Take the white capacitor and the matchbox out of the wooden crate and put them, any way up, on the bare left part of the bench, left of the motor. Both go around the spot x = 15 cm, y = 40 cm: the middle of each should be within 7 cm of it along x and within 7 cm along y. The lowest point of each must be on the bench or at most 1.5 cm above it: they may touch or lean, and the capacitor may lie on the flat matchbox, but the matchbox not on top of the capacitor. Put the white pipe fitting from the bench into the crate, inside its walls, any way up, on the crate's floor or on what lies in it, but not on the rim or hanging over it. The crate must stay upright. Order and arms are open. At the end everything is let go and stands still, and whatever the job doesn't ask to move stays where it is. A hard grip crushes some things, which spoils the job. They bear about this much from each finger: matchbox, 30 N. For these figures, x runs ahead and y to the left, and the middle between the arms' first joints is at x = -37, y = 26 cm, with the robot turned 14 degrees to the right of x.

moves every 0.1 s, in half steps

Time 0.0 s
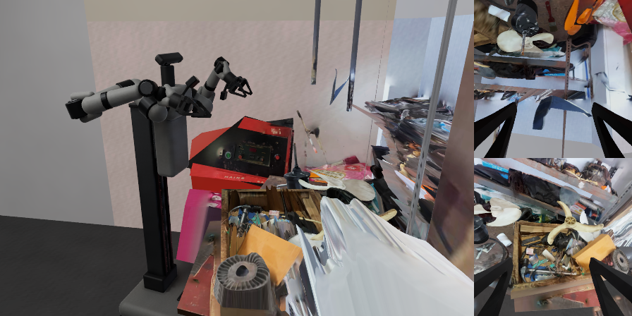C520 R473575559590534472481471406089e349571579 L514578679574561472533503594089e448601744

R514520491501494504500
R526540478503490508500
R535554468502488512494
R537558468503488514494e534406477
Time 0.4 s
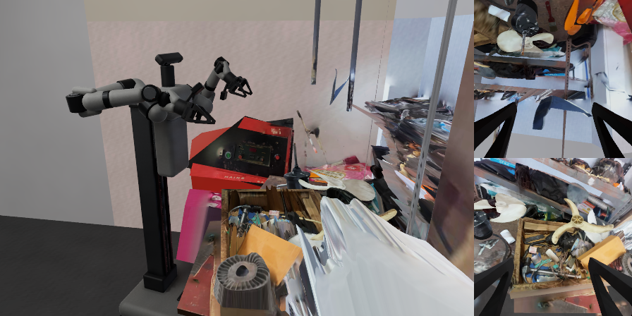C520 R479582556590538479490472404085e352564577 L514578679574561472533503594089e448601744

R538560469503486514500e546398473
R522546479502492512500
R520554478505492513500
R531552474504488511500
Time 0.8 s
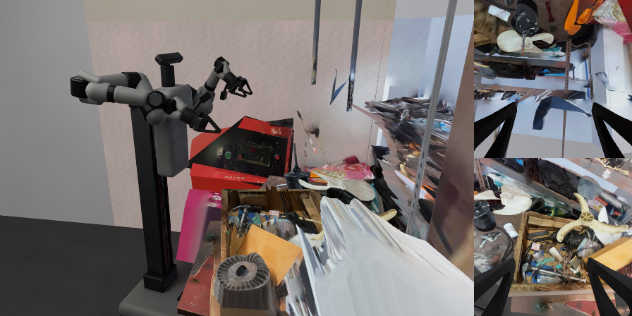C520 R485590552589544487499473404083e360550572 L514578679574561472533503594089e448601744

R537566468504488516500
R526548482502490512500
R526546482503490509492
R534552475504488511492
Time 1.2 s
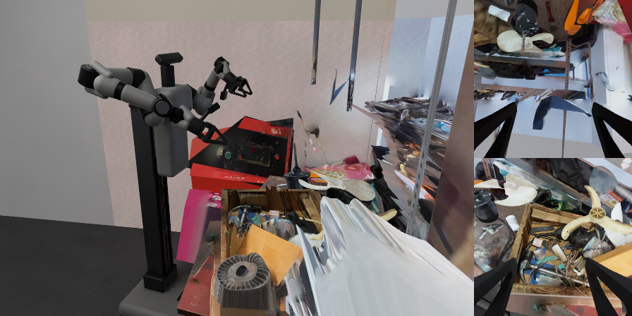C520 R491600548586550495509475404077e372541567 L514578679574561472533503594089e448601744

R538566469504486516500
R528542484503490509500e549496465
R527542482503490509500e545506465
R523566475505490513500
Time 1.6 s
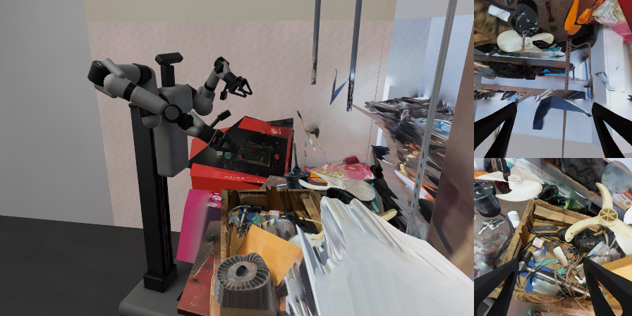C520 R499608544583555503519477404075e384539560 L514578679574561472533503594089e448601744

R525588468507488519500
R526546482503490509500
R531536485503488508492
R532550478503486509492
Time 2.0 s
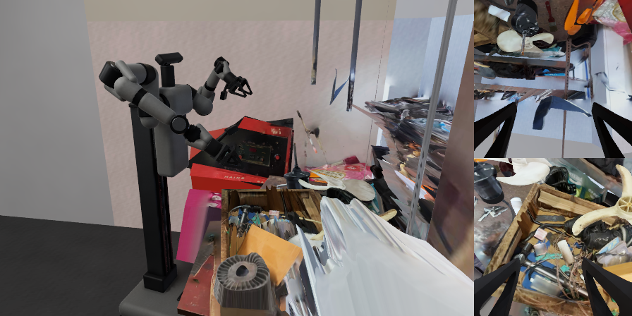C520 R504618540578561511528481406069e396540555 L514578679574561472533503594089e448601744

R539562467502486512500
R526546484501490510500
R527544486503490509500
R535550479503486509500
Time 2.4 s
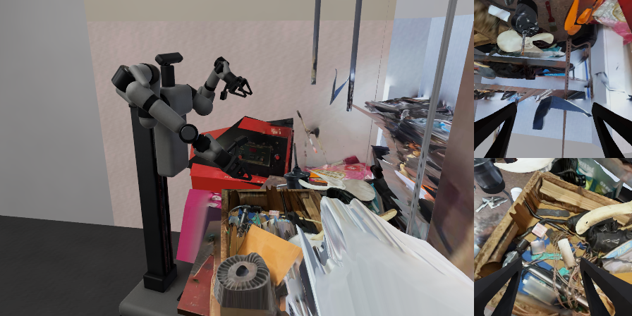C520 R510627535573566518537485408067e407543551 L514578679574561472533503594089e448601744

R540562469502486512500
R523550487503490509500
R526546489503488509493
R535550479503486509493
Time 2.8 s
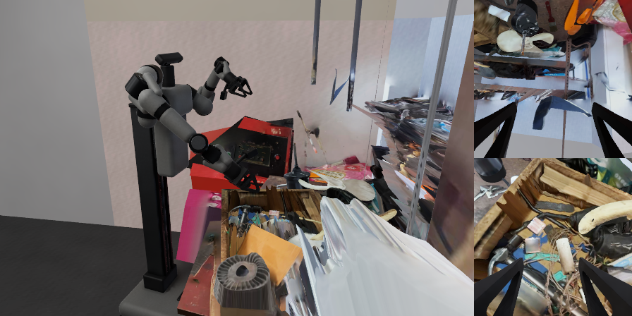C520 R516637531566570525545489411062e419549549 L514578679574561472533503594089e448601744

R542560470502486512500
R524550491503488509500
R521548493503490509500
R522546486503490508500
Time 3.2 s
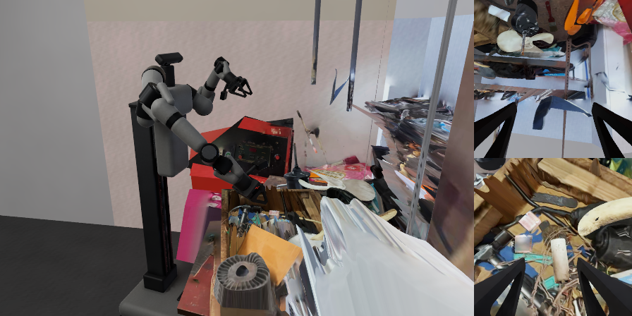C520 R522646527559574532553494415060e430557549 L514578679574561472533503594089e448601744

R523546481503490508500
R517546494503490508500
R513536495502494506500
R508528497502494506500
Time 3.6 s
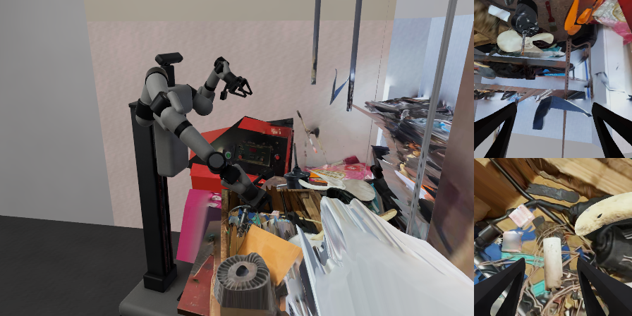C520 R526653525554576536558497418060e438565550 L514578679574561472533503594089e448601744

R505522496501496504500
R503520497501496502500
R501520497
R501520497501498504500
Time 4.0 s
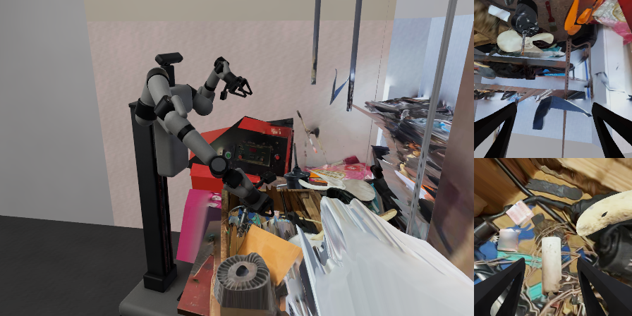C520 R527656525552577537560498420060e441568551 L514578679574561472533503594089e448601744

R501518497
R503518497501496504500
R499514496
R497508499
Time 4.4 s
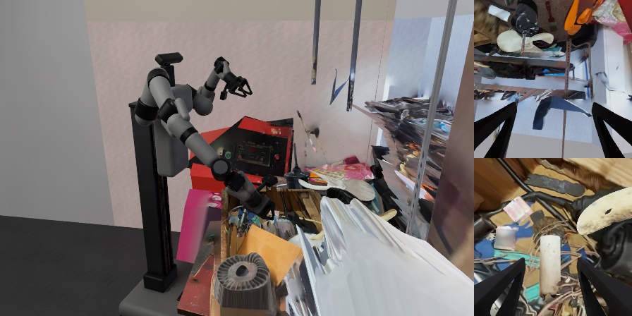C520 R527658524550578539561500421060e443571552 L514578679574561472533503594089e448601744

R497504499
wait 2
R498524501
R499544503
R496560506
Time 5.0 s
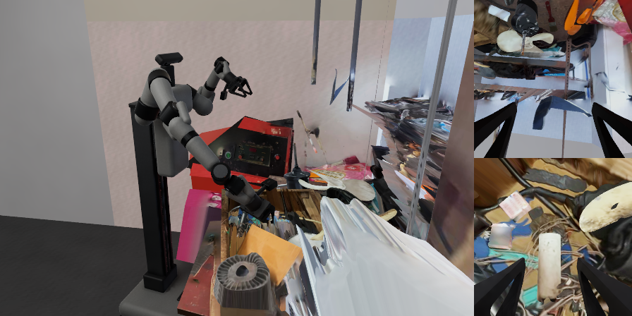C520 R527663524550578539562500421060e445574553 L514578679574561472533503594089e448601744

R498562505
R498548501
R498538501
R498520501500500500494
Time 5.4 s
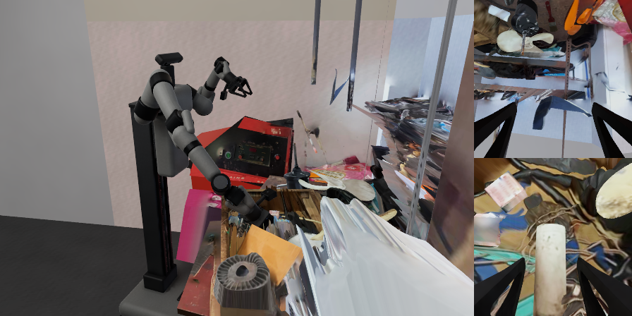C520 R527672525550578539561500421059e448581555 L514578679574561472533503594089e448601744

R500508500500500500494
R502500499500500500488
R500500500500500500488
R499500498500502500488
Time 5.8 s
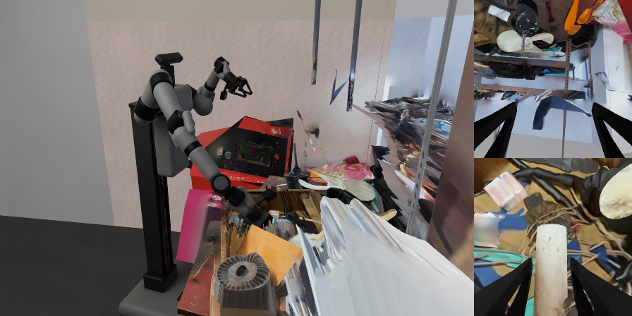C520 R527672525550578539562500421042e449582555 L514578679574561472533503594089e448601744

R499500498500502500488
R499500498500500500488
R500500500500500500488
R500500500500502500488
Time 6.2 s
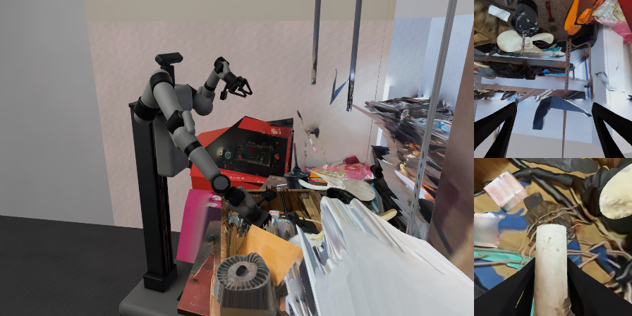C520 R527672525550578539562500421033e449582555 L514578679574561472533503594089e448601744

R499500498500502500494
R502500499500500500494
R501486497500500500494
R499472498500500500504
